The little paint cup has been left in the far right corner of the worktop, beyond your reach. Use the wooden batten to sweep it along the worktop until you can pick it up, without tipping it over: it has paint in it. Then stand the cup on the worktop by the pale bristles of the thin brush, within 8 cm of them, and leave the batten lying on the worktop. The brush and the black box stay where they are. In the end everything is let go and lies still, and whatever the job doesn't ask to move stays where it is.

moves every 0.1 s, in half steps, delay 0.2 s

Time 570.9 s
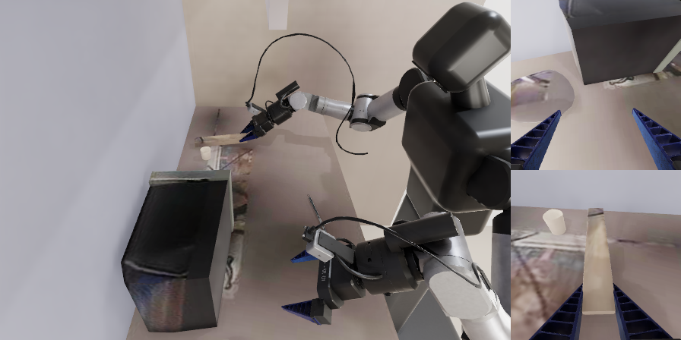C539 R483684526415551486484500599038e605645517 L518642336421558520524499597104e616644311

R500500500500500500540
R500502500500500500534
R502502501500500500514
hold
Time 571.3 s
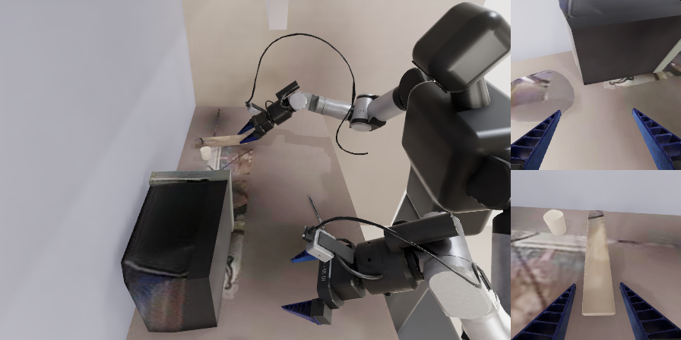C539 R483683526415551486484500599069e605645517 L518642336421558520524499597104e616644311

hold
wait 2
R502456492
R502408484
R498426493
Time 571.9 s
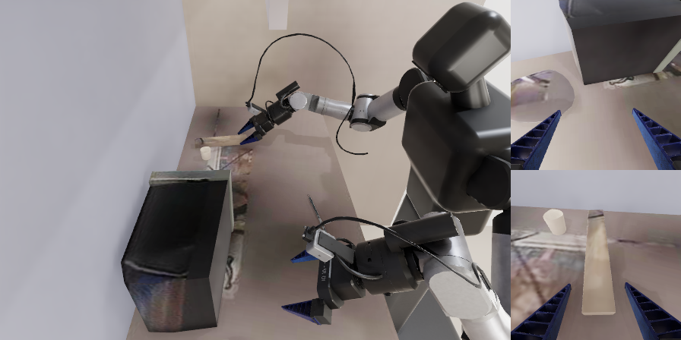C539 R484683525415551486484501599076e606645518 L518642336421558520524499597104e616644311

R497474497
hold
hold
hold
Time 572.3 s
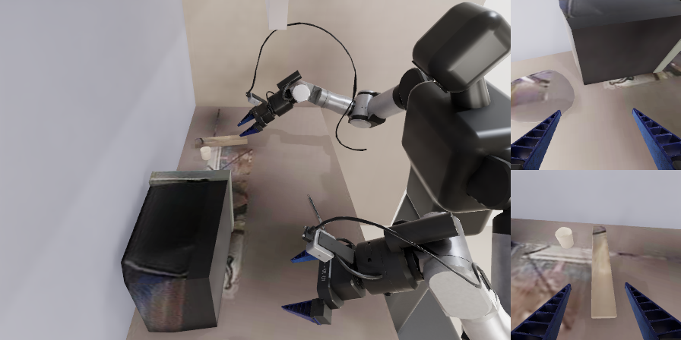C539 R484672524415550486484500599076e605643519 L518642336421558520524499597104e616644311

R488504492e489498495
R457512467496504499500e460498480
R419518432494506498500e430494462
R398512403496504499500e409484447
R397498394501504502500e408476443
R414486407e423474447
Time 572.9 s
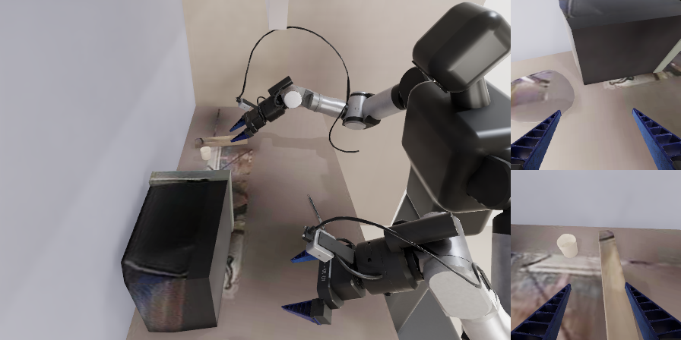C539 R472675515415551488487502599076e596642515 L518642336421558520524499597104e616644311

R445486437504498501500e450478463
R477490477e479490486
R495500496
hold
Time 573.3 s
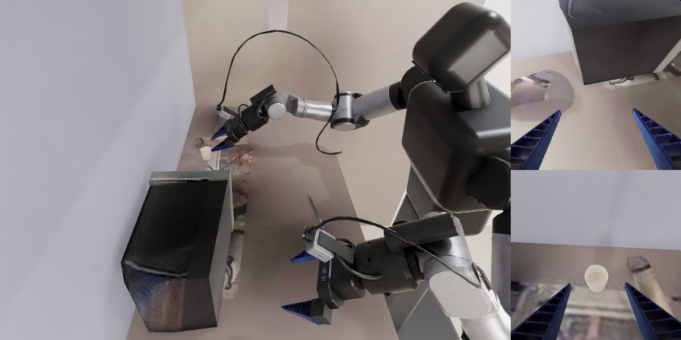C539 R458673499414550490488500599076e583638506 L518642336421558520524499597104e616644311

hold
hold
hold
hold
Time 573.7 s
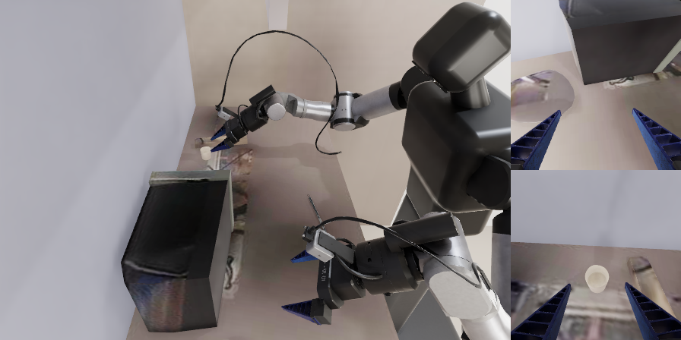C539 R458673499414551490488500599076e582637505 L518642336421558520524499597104e616644311

hold
R482522497502500501495
R464544494502500501495
R471546494498502499492
R479532500498502499493
R487520501
R492512500
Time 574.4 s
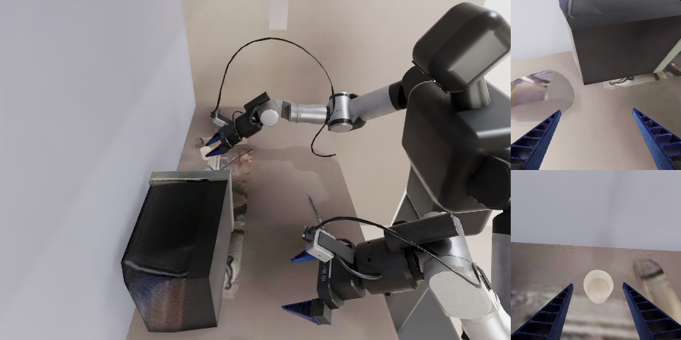C539 R452680498414550490488500599069e577635500 L518642336421558520524499597104e616644311

R496506499498500499492
R499502498498500499495
R500500500500500500492
R500500500500500500492
